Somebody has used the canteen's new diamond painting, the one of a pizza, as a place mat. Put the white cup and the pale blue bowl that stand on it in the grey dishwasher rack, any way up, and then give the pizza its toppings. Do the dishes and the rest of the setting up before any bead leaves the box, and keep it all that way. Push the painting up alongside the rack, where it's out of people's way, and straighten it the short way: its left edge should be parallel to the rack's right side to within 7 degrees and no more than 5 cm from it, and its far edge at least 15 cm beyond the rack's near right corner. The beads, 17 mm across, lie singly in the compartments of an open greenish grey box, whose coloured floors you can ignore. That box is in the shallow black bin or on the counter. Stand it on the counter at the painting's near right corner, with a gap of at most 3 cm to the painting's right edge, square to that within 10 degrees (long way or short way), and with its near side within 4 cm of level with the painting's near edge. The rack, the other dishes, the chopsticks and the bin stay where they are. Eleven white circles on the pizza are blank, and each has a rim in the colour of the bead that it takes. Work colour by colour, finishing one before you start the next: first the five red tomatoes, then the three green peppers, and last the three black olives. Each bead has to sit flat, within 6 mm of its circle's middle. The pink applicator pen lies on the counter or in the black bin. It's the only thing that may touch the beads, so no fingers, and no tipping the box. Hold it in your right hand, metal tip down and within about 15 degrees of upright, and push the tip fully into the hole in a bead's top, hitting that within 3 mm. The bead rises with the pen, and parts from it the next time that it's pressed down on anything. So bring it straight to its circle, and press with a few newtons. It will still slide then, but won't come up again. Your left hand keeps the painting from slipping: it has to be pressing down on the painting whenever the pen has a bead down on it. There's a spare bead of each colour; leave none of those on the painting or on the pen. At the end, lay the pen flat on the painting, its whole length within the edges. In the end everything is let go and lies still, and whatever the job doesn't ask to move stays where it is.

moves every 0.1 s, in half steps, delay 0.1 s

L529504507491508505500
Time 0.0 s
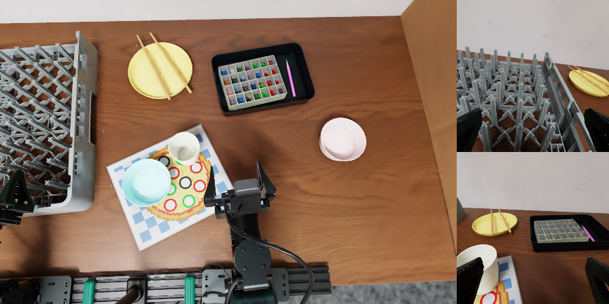C574 R508630277487512598599499513091 L390628274500511599599486501090

L560508513485516510500
L561502514483516511500
L555480516489512515500
L559464521493512514500
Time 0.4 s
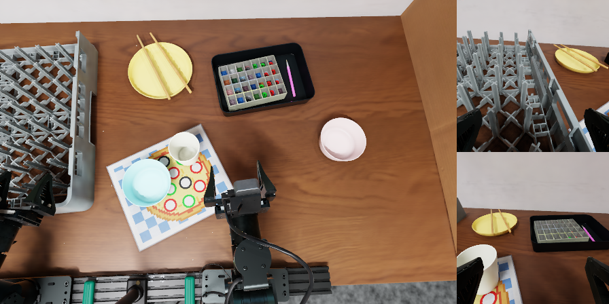C574 R508630277487512598599499513091 L401636275512526596599490490090

L556464521495512512500
L558470522492512512500
L566468526492514512500
L566466526495514509500
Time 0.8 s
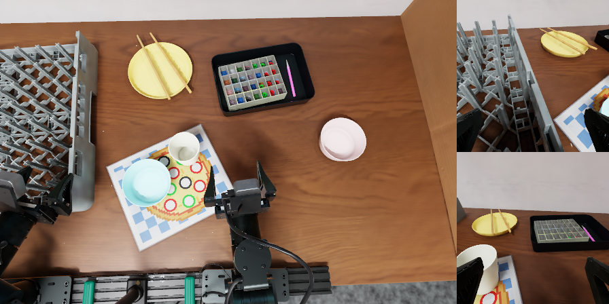C574 R508630277487512598599499513091 L412637277520538590598497480090

L569466526494516508500
L574468527491518508500
L571466526492516506500
L576472525491518508500
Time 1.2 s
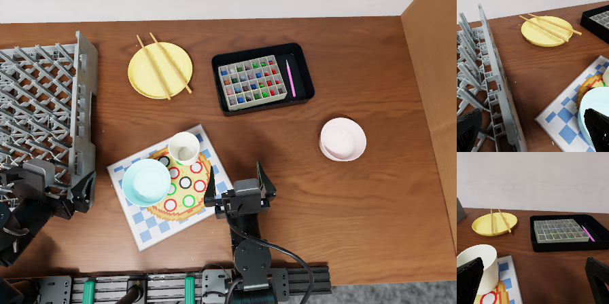C574 R508630277487512598599499513091 L423638279526549583595501470090

L581476526488522507500
L579472526489520506500
L586474525488524505500
L592478523487526506500
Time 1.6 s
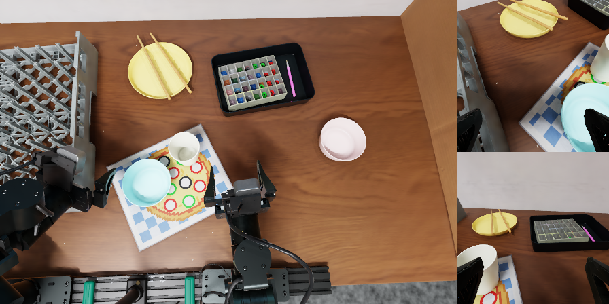C574 R508630277487512598599499513091 L435640282529562573591505460090

L588478521487524503500
L590478521487526503500
L597480523485528504500
L592480523487526503500
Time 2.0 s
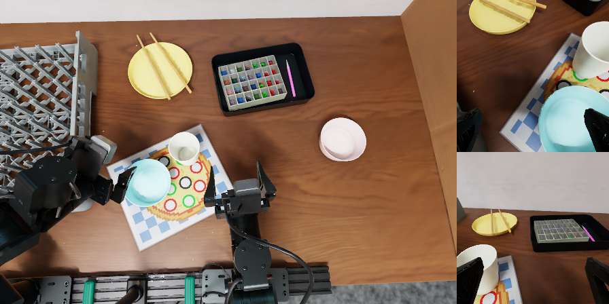C574 R508630277487512598599499513091 L445641285532571563586506450090

L595480520487528503500
L592480520485526504500
L592480520487526503500
L568478516493520498500
